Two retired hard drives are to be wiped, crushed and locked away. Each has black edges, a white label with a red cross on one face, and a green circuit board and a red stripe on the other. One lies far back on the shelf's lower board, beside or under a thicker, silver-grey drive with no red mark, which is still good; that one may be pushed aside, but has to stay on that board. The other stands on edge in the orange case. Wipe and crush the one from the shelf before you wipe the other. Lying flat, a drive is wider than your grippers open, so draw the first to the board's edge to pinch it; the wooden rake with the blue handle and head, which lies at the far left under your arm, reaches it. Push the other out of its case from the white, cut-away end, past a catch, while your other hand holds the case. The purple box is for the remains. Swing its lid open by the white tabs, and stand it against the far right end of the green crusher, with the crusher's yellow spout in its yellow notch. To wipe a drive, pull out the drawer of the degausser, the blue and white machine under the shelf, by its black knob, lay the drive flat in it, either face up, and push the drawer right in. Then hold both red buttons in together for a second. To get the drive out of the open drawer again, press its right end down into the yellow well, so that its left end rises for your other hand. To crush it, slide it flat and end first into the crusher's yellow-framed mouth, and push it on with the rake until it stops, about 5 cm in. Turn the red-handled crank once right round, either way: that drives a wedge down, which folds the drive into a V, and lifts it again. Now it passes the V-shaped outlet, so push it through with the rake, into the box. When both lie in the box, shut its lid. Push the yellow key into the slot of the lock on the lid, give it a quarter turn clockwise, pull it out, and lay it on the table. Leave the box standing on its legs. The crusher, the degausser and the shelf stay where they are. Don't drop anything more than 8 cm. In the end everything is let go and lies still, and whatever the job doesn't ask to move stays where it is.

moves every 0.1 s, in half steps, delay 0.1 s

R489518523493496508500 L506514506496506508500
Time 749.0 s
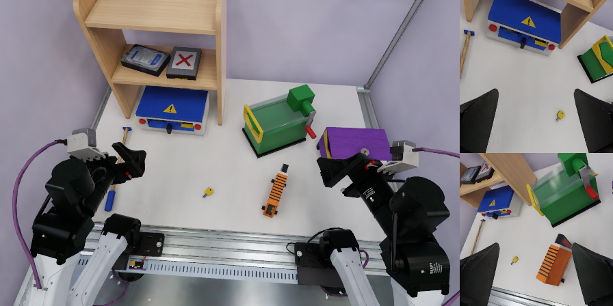C558 R565641328476515596586550514087 L438654344511523597594465498088

R477534544483492515500 L513530511491514517500
R470544560479490521500 L517540517487518523500
R486548561482498529500 L523550521484526529500
R507544554488508535500 L527556522484530533500
R514522533498510528500 L523542519490526527500
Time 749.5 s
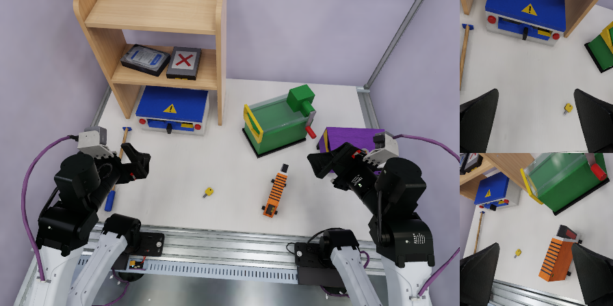C558 R563652336474529592581559505087 L440661346515532594596473494088

R519514523502510530494 L501546522490520529500
R517514519504508528494 L482548527490512529500
R519518517504508526495 L478544529490510527500
R525522517501512524500 L468552528488508527490
R519516515503508524500 L466550526488510527490
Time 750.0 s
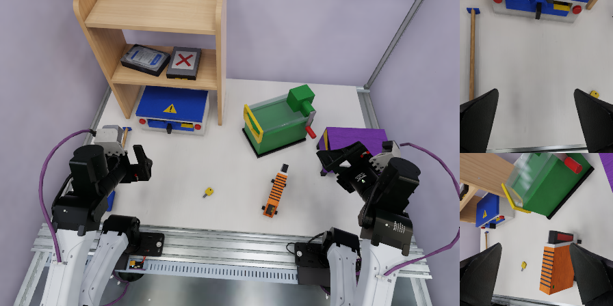C558 R571662341484532593567573486082 L437673349513547588599487492087

R525520519501510524500 L454554527488506527492
R533526520499514524493 L447558521485504525493
R533528522499514524493 L445558517485506521494
R531530522499514524495 L443558512485506519495
R521514517503508516500 L463536510493510514500
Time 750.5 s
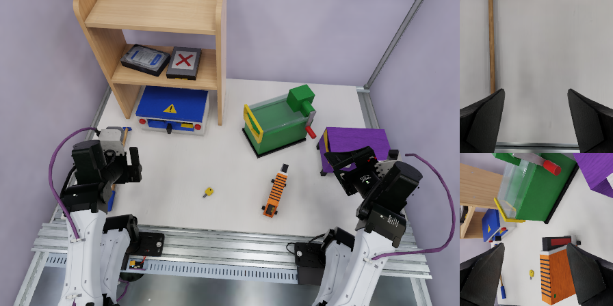C558 R577670344490536593552581474075 L426687351502560580600499498073

R523514519503510516500 L466538506495512512493
R527516520503512516500 L462540502495512510494
R535528522499516520500 L448552497491508509495
R527518518501512516500 L462540498492508506500
R529516518501512516493 L468540494494512506493
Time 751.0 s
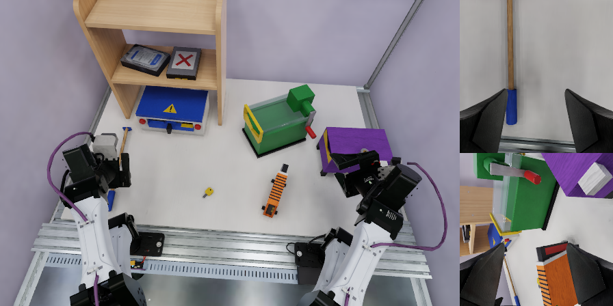C558 R583678347495540591538586465075 L416697349496569572600504501066

R531516520501514514493 L467542490498512504493
R540526524499518518494 L455554481496508502495
R529518518501514514500 L467542486498508500500
R533518520501516514500 L475542483502512500492
R537516520501516512500 L477536483506512500492
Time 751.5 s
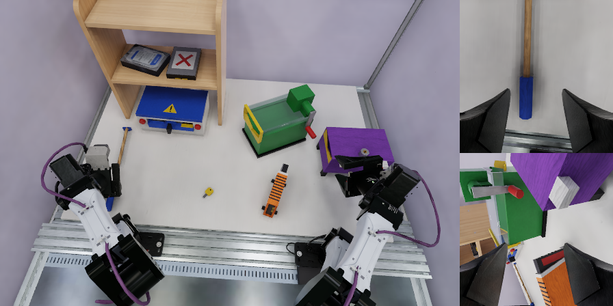C558 R587685350497546589522587456068 L408708344495575566600504503058

R541518522501518512500 L475542478506508500494
R541520520499518510500 L479540479504508498500
R537520518499516510493 L492522494508512500500
R535512516502516506493 L498504506510514501500
R533508516504514504495 L503494514510512503500
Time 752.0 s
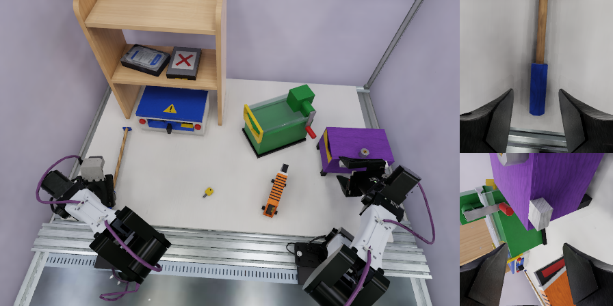C558 R593691352500551586507586450063 L403716338495577564600502505051

R529506512502512504500 L507494514510510501500
R525502513502510502500 L507494512508508500500
R525502511502510502500 L509496509508508500500
R523500511504510500500 L506496508506506500500
R523502509504510500500 L504498506504504500500
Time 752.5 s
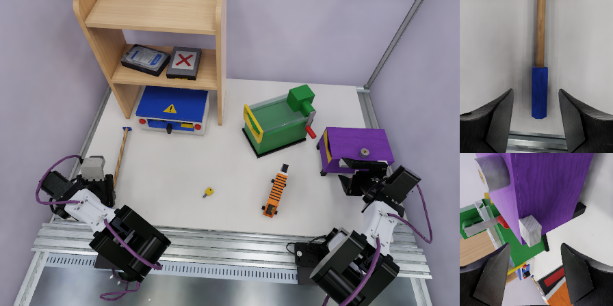C558 R596695354502553585499585447061 L403716340497575566600503501051

R521500509504508500500
R516498507504506498500
R514492505504504496500
R510490503504502496500
R510490503504502496500
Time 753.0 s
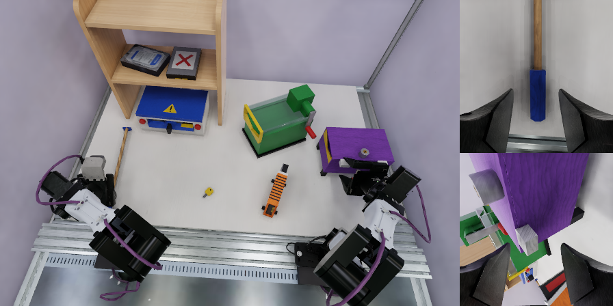C558 R597696355503554584496584447061 L403715340498574568600503500051

R508490504504502496500
R508490504506502496500
R508488504506502496500
R506490502504502496500
R502492502
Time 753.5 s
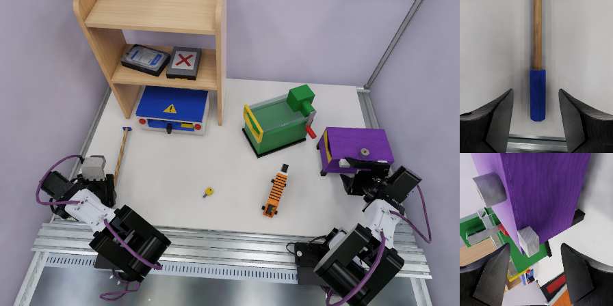C558 R598696355505553585496585447061 L403715340498574567600503500051

R500494500
hold
hold
hold
hold
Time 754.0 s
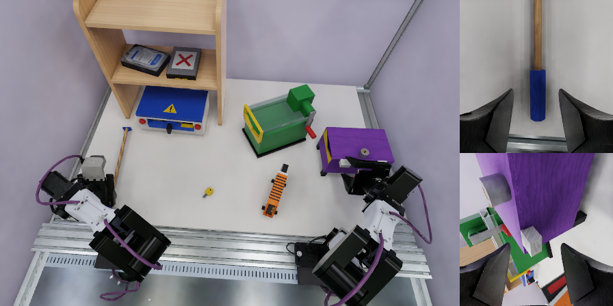C558 R599695355506552585496586448061 L403715340498574567600503500051

R501498514 L502512498
R500498526 L502522500
R500496540 L502528500
R503490548502498498500 L498526502
R507482554506500496500 L494522502
R514474557508502494500 L494520504
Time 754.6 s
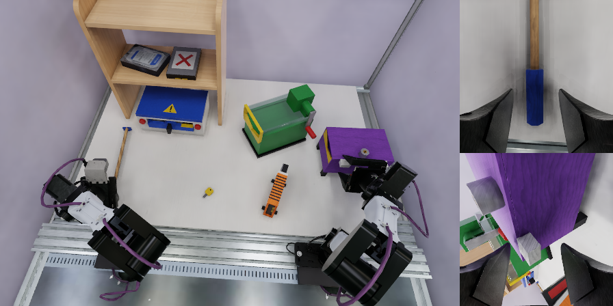C558 R598697358504554584495584446061 L404719340498574567600502500051

R513474545508502494500 L494516504502500500494
R512476531508502496500 L494516504502500502494
R511462515506502496500 L494510502500500500495
R506450508 L496504504
R504436504 L498502502500500500460
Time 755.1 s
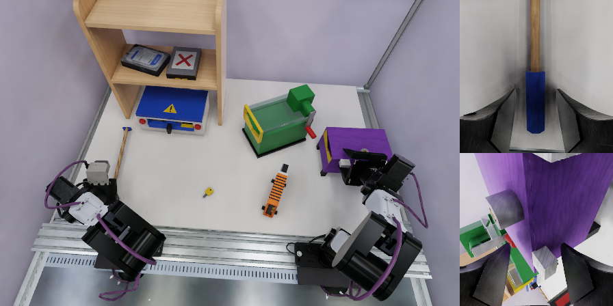C558 R599695363506553585496585447061 L404723340498574568600502500045

R502432500 L500502500500500500460
R500420502498498500500 L500502498500500500468
R498408508 L500502498498500500481
R499416510496498500500 L502502498498500500481
R499416520496498498500 L502502498498500500481
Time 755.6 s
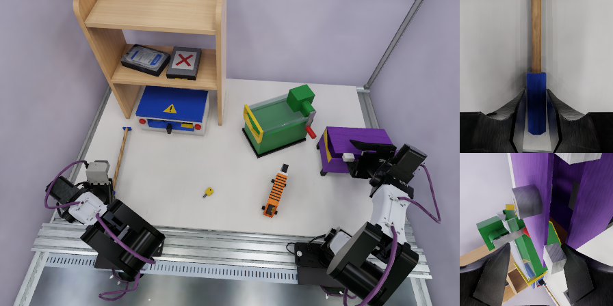C558 R600682364506552585496585448061 L403723341498573568600503500021

R496420528492498500500
R494432528492498500500
R495430544490498503500 L500454498500498500490
R497434552488500505500 L500406498500496500490
R498436562490500505500 L502380498
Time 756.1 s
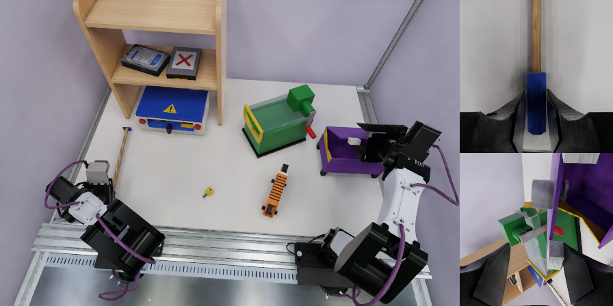C558 R600668370507554584498584446061 L404721340498574567600502500021

R498440564492500502500 L498368502500496500490
R500454558492502502500 L510386497498496494490
R499468542492502502500 L519426491493496488490
R499472548494502502500 L530426492495498488490
R499476552 L534420496498498492490
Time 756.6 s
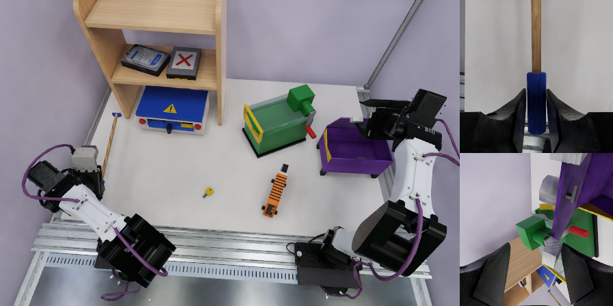C558 R601658381506558581497581442061 L402701341495573568600505502021

R500472566496500500500 L538400502
R499478556 L530414502
R499484556496500500500 L538418500
R497488556494500500500 L546424497500498496490
R498488568494500500500 L556414501
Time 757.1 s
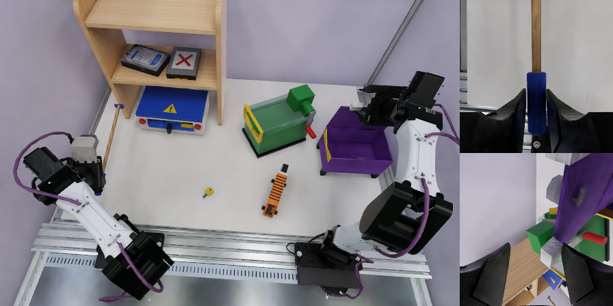C558 R602655391505560580497580440061 L409688341497574568600504500021

R498490558 L542424501
R497496546 L540424500504494498490
R496498538 L540424496502490498490
R496498540496500500500 L548410499504492500490
R496498536 L538418502506494500490
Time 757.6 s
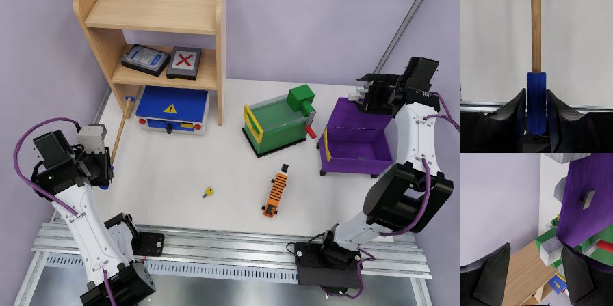C558 R602655400505561579497579439061 L419677341501574567600502496021

R495498524 L534422500506488500490
R493496512 L534426498504486498490
R492496506 L546416501504490500490
R492496506 L534426504504488500490
R493492480 L532434506504482500490
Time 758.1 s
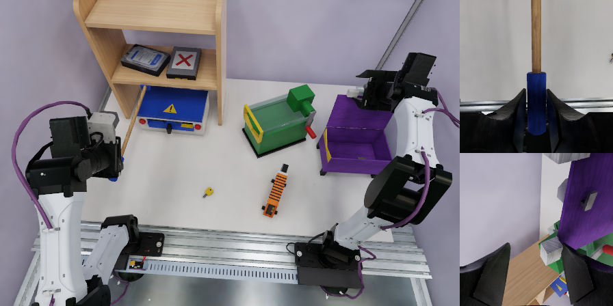C558 R602655404505562578496578438061 L430663341506574567599502489021

R491490452498500498500 L536440506504480498490
R490488427 L553434507506482500490
R489488425 L539438510510482497490
R494504430492500494500 L537446512512476497490
R504528442481502489500 L541454514512474497490
